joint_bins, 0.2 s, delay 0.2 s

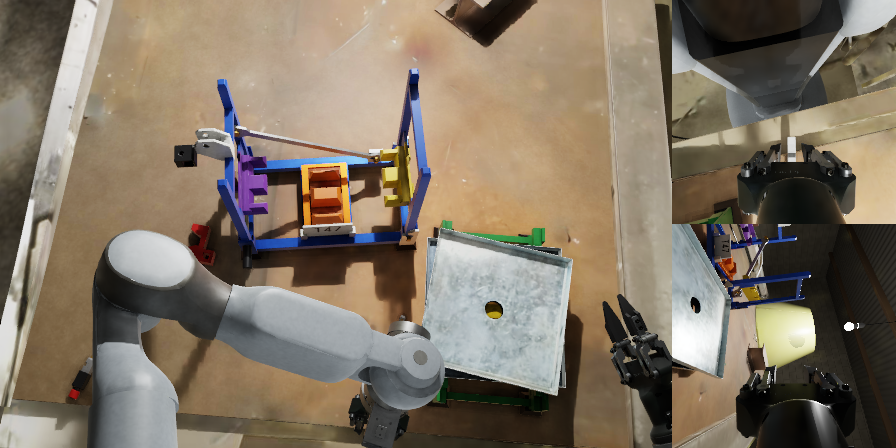R joints -141 27 57 117 -37 10 38, 376 -330 234, 91 41 0, 4 -10 99, 41. L joints -2 -70 78 -111 11 -6 77, 171 1 21, -29 7 -96, 22 97 1, 32. Camera 156 56 1149, 32 3 -95, 8 -100 0

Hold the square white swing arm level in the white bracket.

128 128 128 128 128 128 128 102 128 127 131 129 129 128 125 82
